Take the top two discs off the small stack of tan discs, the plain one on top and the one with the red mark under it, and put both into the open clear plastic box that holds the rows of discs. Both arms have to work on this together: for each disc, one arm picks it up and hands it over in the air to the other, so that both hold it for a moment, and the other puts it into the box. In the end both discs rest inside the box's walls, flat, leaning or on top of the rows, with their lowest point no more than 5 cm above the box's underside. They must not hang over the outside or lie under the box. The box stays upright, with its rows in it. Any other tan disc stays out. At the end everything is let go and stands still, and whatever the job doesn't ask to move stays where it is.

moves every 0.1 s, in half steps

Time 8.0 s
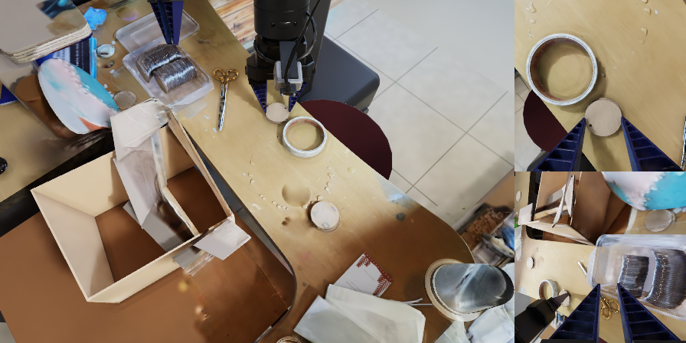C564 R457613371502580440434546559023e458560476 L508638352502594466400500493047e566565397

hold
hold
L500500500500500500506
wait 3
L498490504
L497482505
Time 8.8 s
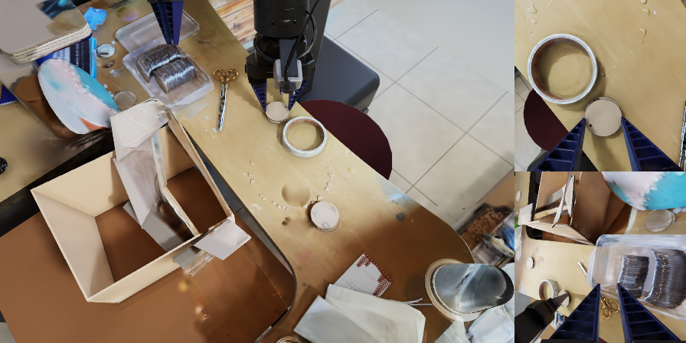C564 R457613371502580440434546559023e458560476 L508637352502594466400500494047e566565397

L495482510
L496486514
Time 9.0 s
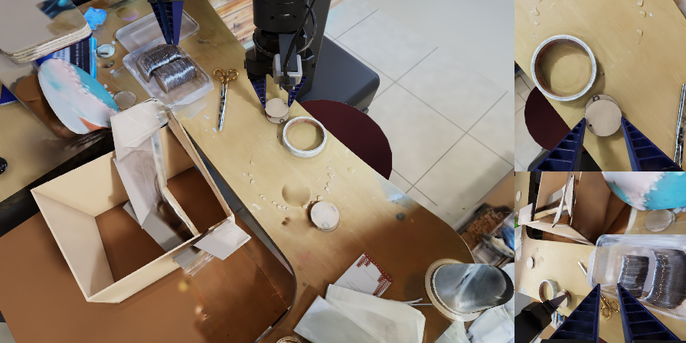C564 R457613371502580440434546559023e458560476 L508635353502594465400500493047e566565397

L497494511
L497500508
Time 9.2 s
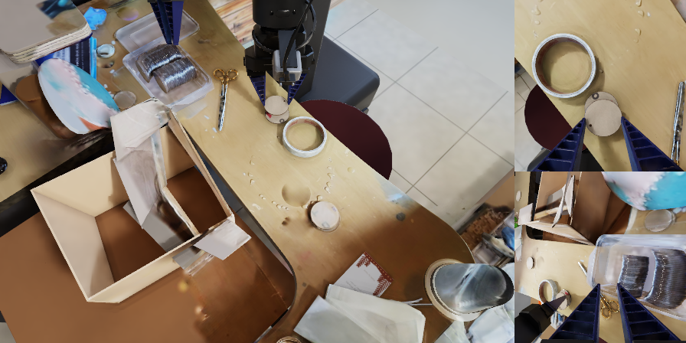C564 R457613371502580440434546559023e458560476 L507634353502594465400500493047e566565397

L501502504
L501502504
L500502503
L498500504
hold
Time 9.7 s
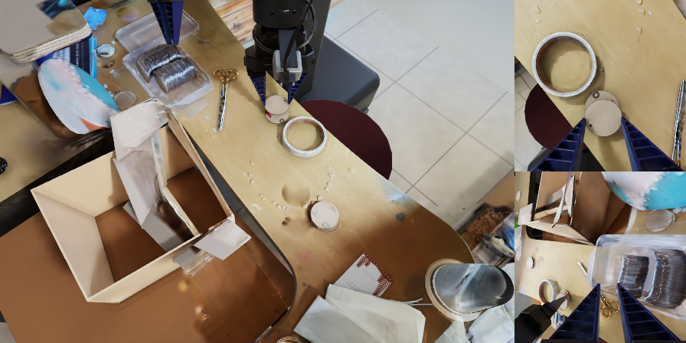C564 R457613371502580440434546559023e458560476 L508634354502594466400500493047e566565397

hold
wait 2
R509492498497498500500 L496482501507496510500
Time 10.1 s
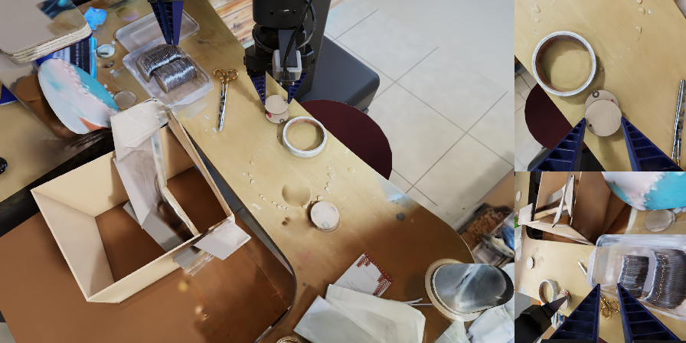C564 R457612371502580440434546559023e458560476 L507634354501594467400498493047e567565397

R517486495492498500500 L491462502516492521500
R530480492487496498500 L489446494518488526500
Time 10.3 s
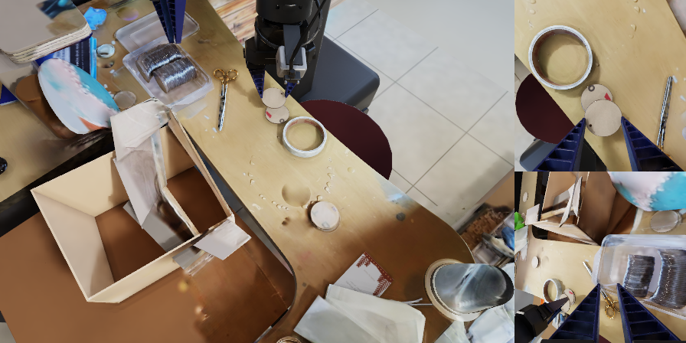C564 R459611370503577437433549556023e458560477 L506630355494596474401491489047e569565397

R534480493487496498500e476498521 L485440492520488531500
R534480491486496499500e468494521 L478440496521488532500
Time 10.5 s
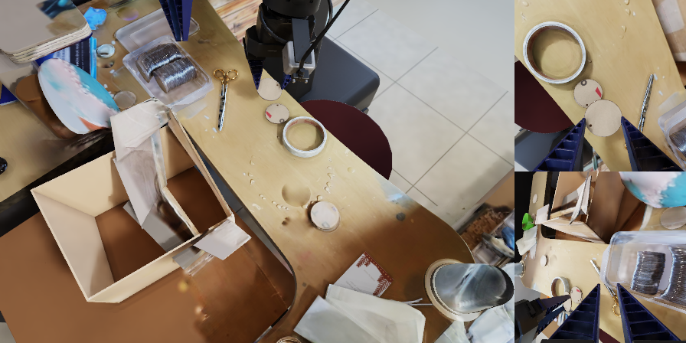C564 R463609369504574433434552554023e457560479 L503623356483597481403480484047e571564397

R534480491486494502500 L476444494520486531500
R542480489484494501500 L465448497520488531500
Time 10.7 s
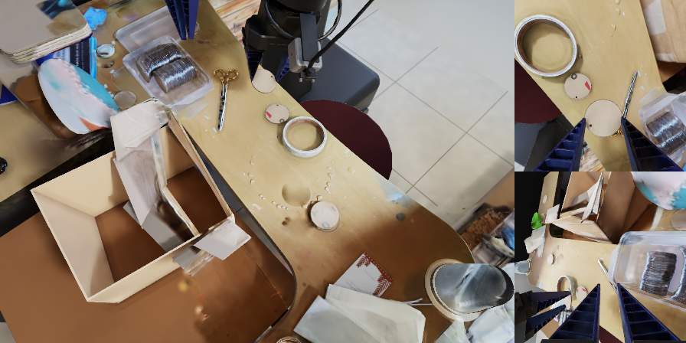C564 R466607368505571429432554549023e456560481 L500618356473596487407471478047e571564397

R540484491486496499500e492502515 L460454498521488532500e506492486
R542486489485496498500e485498513 L452460497521488532500e504494486
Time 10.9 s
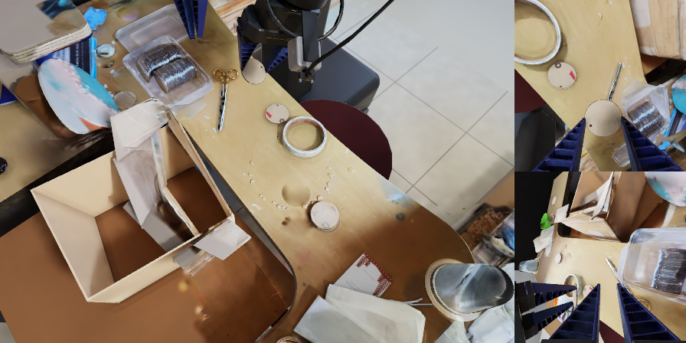C564 R470605367506567426432558546023e455561482 L495613356462593494412462472047e572563396

R537486488484494501500 L451468493521486529500
R539490489486494499500 L442476498522486531500
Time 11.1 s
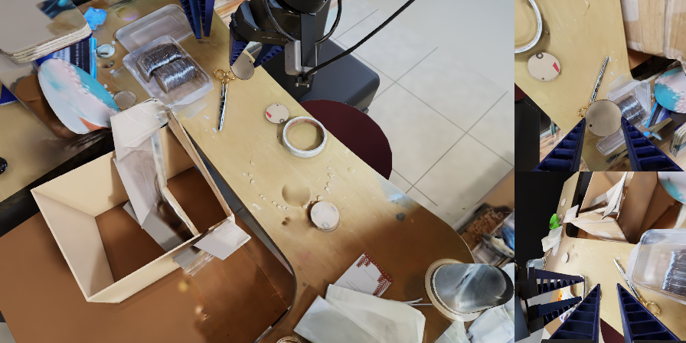C564 R474604366508563422431560541023e455561483 L490610357453588500418456465047e570564396

R539494492487496498500 L439482498521488532500
R532494493490496498500e493498504 L453490499517490525500
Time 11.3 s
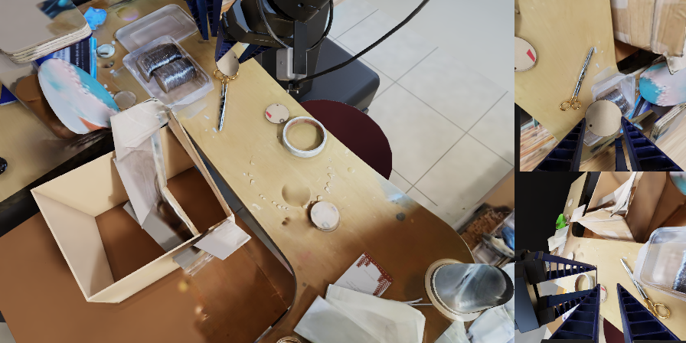C564 R477603365509559420431562538023e456562484 L484609357444582504424450458047e568565397

R524496494493498498500e484494501 L465494497513492518500
R509498498 L480496496507496510500e502498496
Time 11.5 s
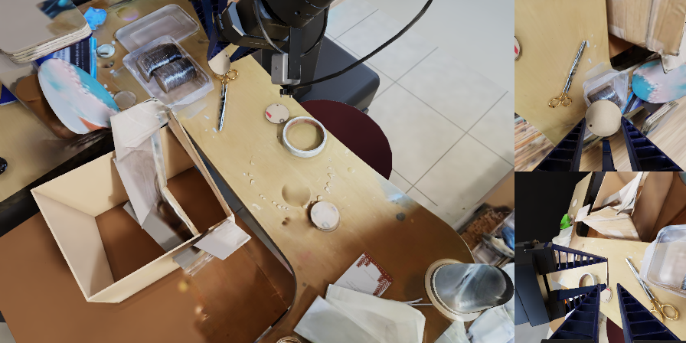C564 R479603364510557419431563536023e455561484 L481608357439579506428448454047e567565397

R506500500 L493498495e506496495
hold
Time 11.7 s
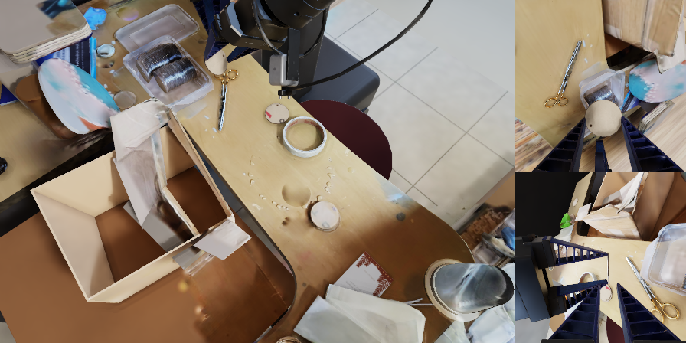C564 R479603364510557419431563536023e455561484 L480608356438578506429447454047e568565396

hold
hold
R499504490
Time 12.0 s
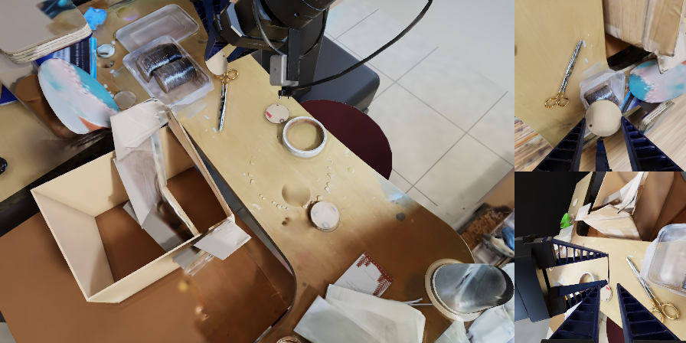C564 R479603364510557419431563536023e455561484 L480608356438578506429447454047e568565396

R498508480
R499512474
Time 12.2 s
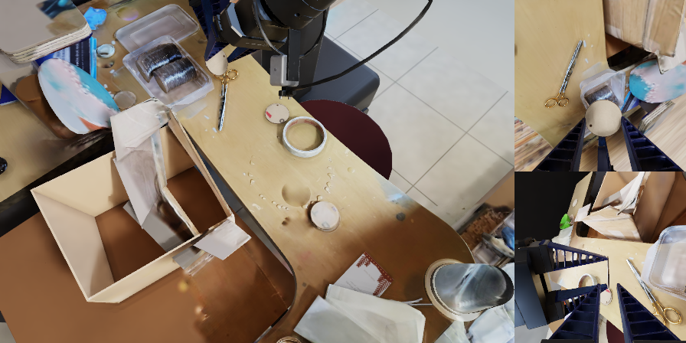C564 R479604362510557419431563536023e455560482 L480608356438578506429447454047e568565396

R499512474e485484471
R500510482501500501489e480482475
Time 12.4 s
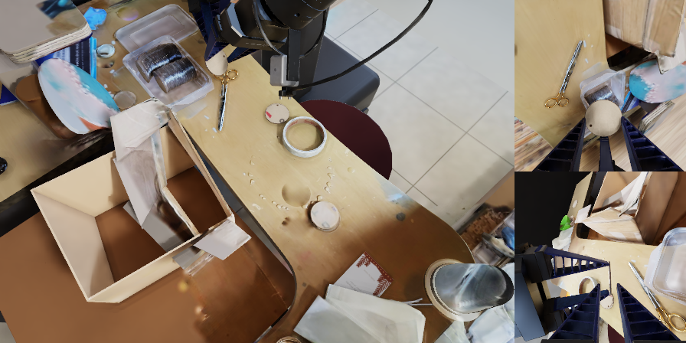C564 R479605359510557419432563536021e454559480 L480608356438578506429447454047e568565396

R499508490500498503489
R500506497500498500481
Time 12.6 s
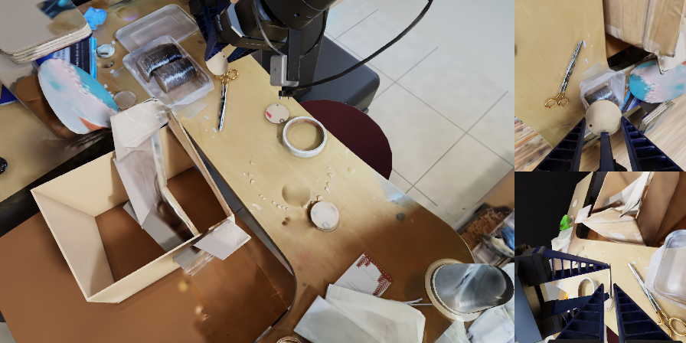C564 R479606359510557419431563536010e453558478 L480608356438578506429447454047e568565396

R500504500500500500486
hold
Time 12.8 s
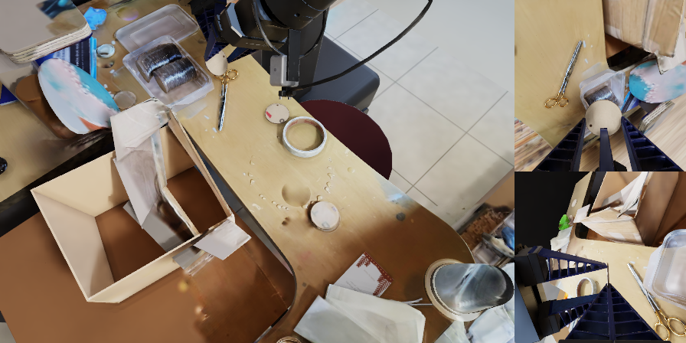C564 R479606359510557419431563536001e452558478 L480608356438578506429447454047e568565396

hold
hold
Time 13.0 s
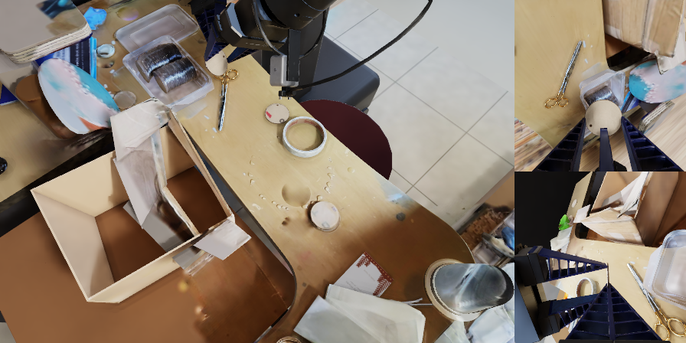C564 R479606359510557419431563536001e453558478 L480608356438578506429447454047e568565396

hold
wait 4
L500500500500500500514
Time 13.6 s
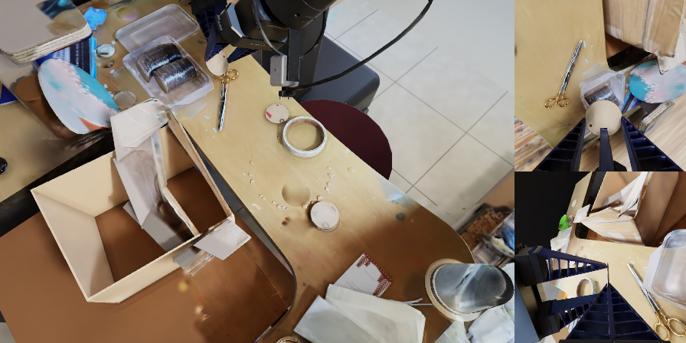C564 R479606359510557419431563536001e453558478 L480608356438578506429447454049e568565396

L500500500500500500510
L500500500500500500505
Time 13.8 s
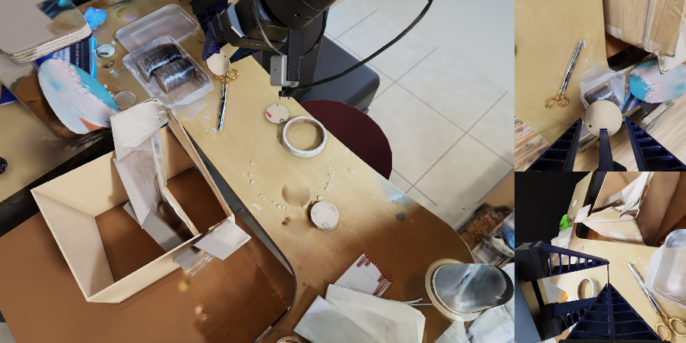C564 R479606359510557418431563536001e453558478 L480608356438578506429447454058e568565396

hold
hold
hold
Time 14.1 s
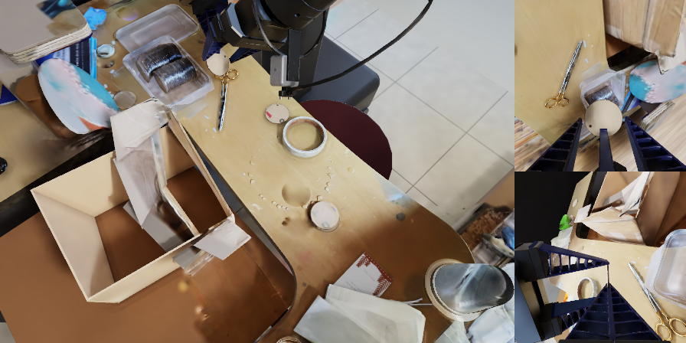C564 R479606359510557418431563536001e453558478 L480608356438578506429447454057e568565396

R484504506503500500499 L517490495497500497517
R470508511506500500499 L534480491495502494517
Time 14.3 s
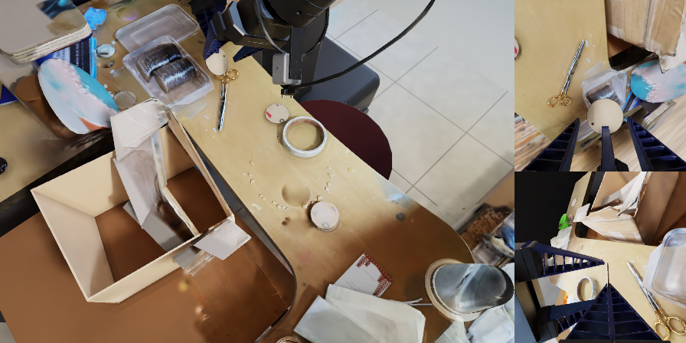C564 R478607359510558419431563536001e451558478 L482607356440579506427448455068e569564396

R445518517515504502499 L549482483487506482510
R432528520522508504499 L555490483479510471500
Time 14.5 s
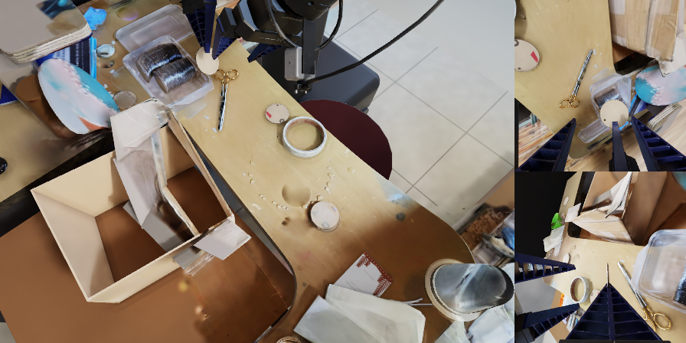C564 R472609361509563423432560541001e449556478 L488606354447584502422452459073e571563394

R423548519529510506499 L553502487475512469500
R423566516535510503499e474458453 L549512491475514469500
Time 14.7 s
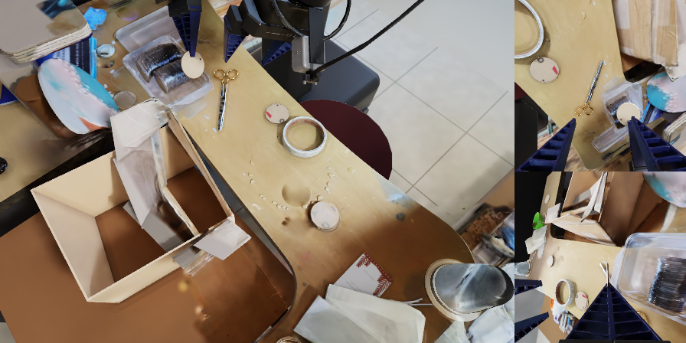C564 R465614363506572430433554550001e446553475 L494607353457590496415458467073e573561391

R442570507530508503499e490464447 L550526496476514468500e526478472
R460568498522506504499 L547532495476514468500e523478471
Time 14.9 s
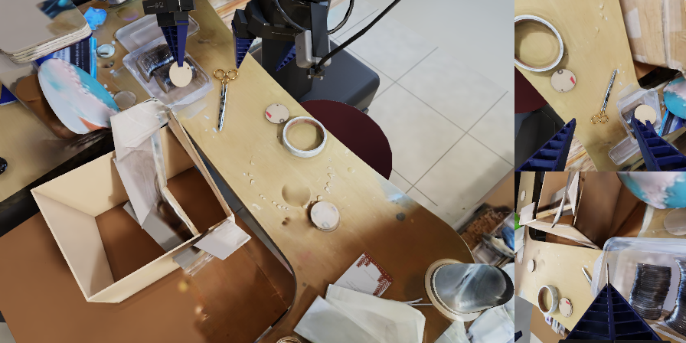C564 R460621364503578437433548557001e445550470 L499610352467594490410466474073e575559389

R486556496511504501499 L541542498478512466500
R490538495 L534546502478512466500
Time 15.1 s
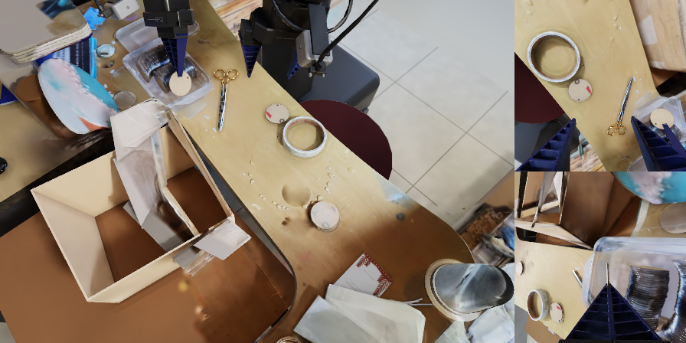C564 R458626363502579439434547559001e448549466 L504614352479596483405476480073e576558388

R496526501 L524548500476514468500
R500516503e495490491 L521552500478514466500e481496482
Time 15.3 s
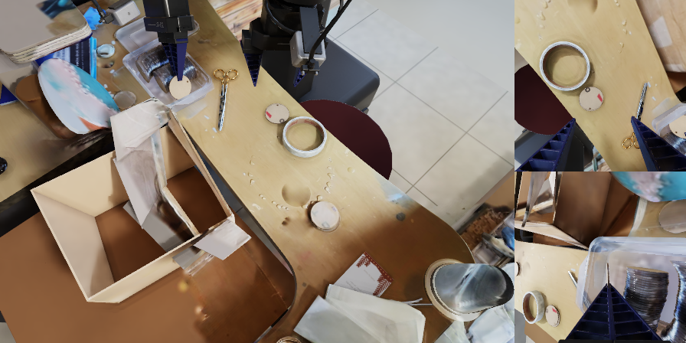C564 R459628363502580439434547559001e448549466 L506619351489596475402486486073e574558387

R501506501e489486491 L515554502480512469500e474498483
R494502500 L511556501480512472500
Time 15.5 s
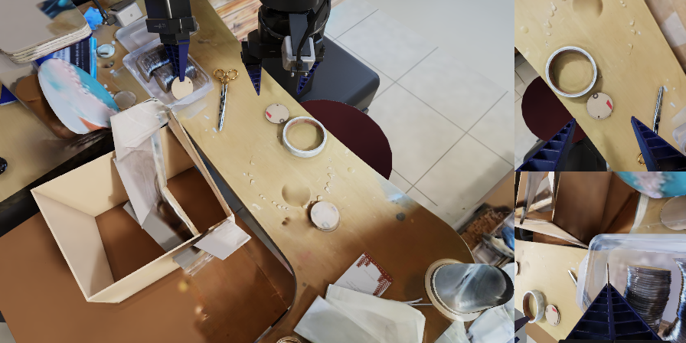C564 R459628363502580440434547559001e447548465 L508625351499595468400496491073e572558385

R496502501 L504550504489506485500
R496502501 L500540506
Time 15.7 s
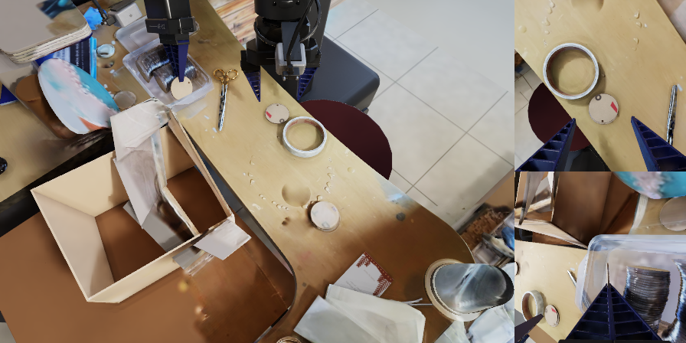C564 R459629363502580440434547559001e447548465 L508630352502594466400500493073e570559386

L499520499
L500508503
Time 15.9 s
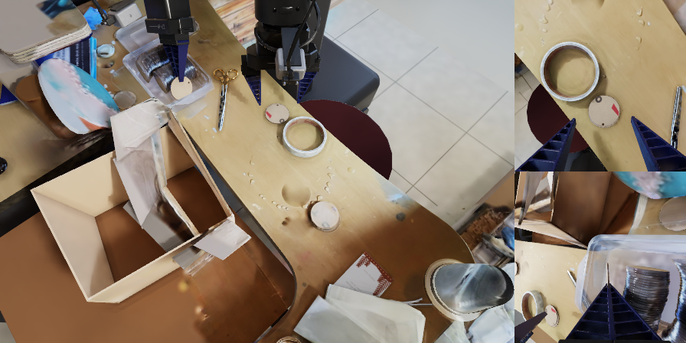C564 R458629363502580440434547559001e447548465 L509631352502594466400500493073e570560386

hold
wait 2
R500500500501500501514 L497510497
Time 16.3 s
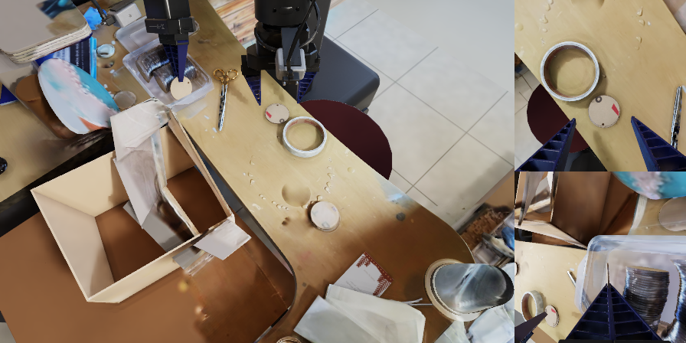C564 R458629363502580440434546559002e447547465 L508632351502594466400500493073e569560387

R500500500501500501509 L497522497
R501498501500498500506 L500528497
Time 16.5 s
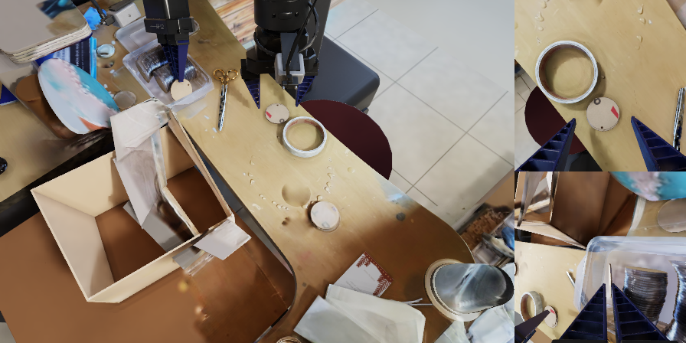C564 R458629363502580440434546559010e447547465 L508634351502594466400499493073e569560387

R503496503 L500530500
R501484510 L500522500
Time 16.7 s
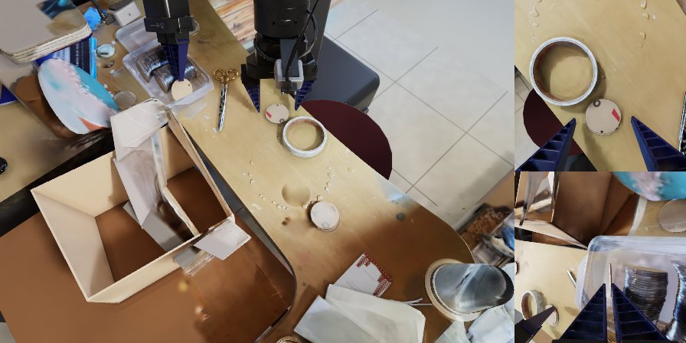C564 R458628363502580440434546559010e446547465 L508637351502594466400499493073e569560388

R499476517e469490517 L500514500
R500462521e462486523 L499506499500500500482
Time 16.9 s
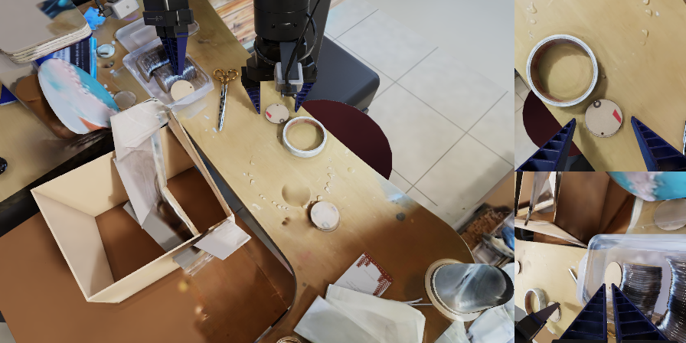C564 R458625366502580440434546559010e443546468 L508638351502594466400500492070e569561388

R500452524 L500502500500500500482
R505448517499498501513 L497500500500502500490
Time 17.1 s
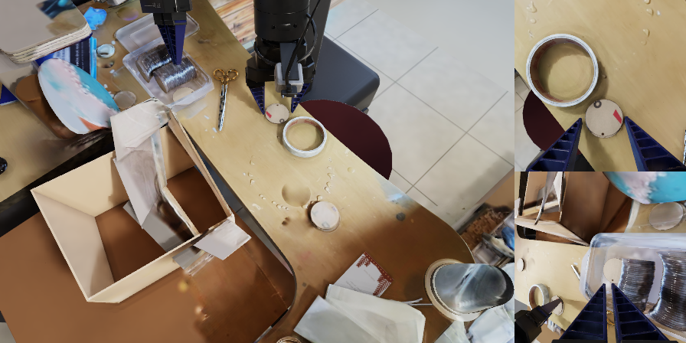C564 R458620368502580440434546559012e440545470 L508638351502594466400500493057e569561388

R504452513499500501513
R504464510500500500508
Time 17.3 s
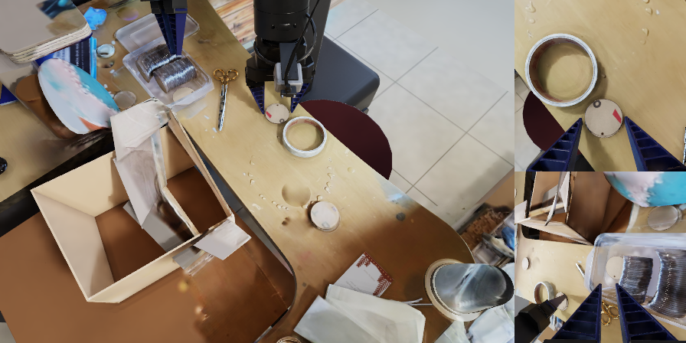C564 R458616369502580440434546559020e438544471 L508638351502594466400500493056e569561388

R503472506
R501484501
